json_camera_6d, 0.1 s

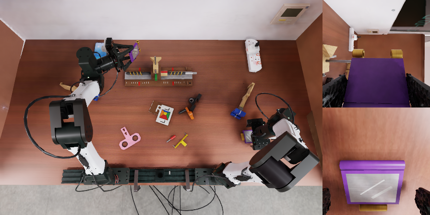R 436 139 877, -2 30 95, 7 95 -30, 88. L -125 -230 765, 90 -42 15, 0 -33 -94, 64. Camera 903, 0 -31 -95
{"right": {"position": [0.436, 0.139, 0.877], "rotation": [0.997, -0.064, 0.038, 0.073, 0.951, -0.302], "gripper": 0.088}, "left": {"position": [-0.125, -0.230, 0.765], "rotation": [-0.445, -0.845, 0.296, 0.004, -0.332, -0.943], "gripper": 0.064}}

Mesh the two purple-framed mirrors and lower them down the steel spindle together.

{"right": {"position": [0.432, 0.138, 0.885], "rotation": [0.996, -0.082, 0.048, 0.092, 0.949, -0.302], "gripper": 0.088}, "left": {"position": [-0.125, -0.230, 0.765], "rotation": [-0.445, -0.845, 0.296, 0.004, -0.332, -0.943], "gripper": 0.023}}
